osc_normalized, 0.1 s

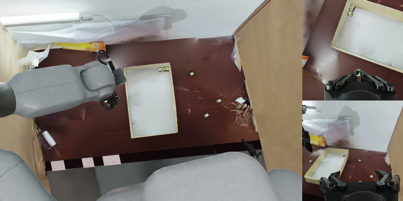R 125 -219 222, 85 13 -51, 14 -99 -2, 89. L 377 80 95, 6 -12 -99, -98 -22 -3, 10. Camera 123 16 1340, 16 -4 -99, -23 -97 0

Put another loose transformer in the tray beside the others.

[0.000, 0.000, 0.000, 0.000, 0.000, 0.000, -1.00, 0.015, -0.053, -0.005, -0.011, -0.008, 0.113, 0.92]
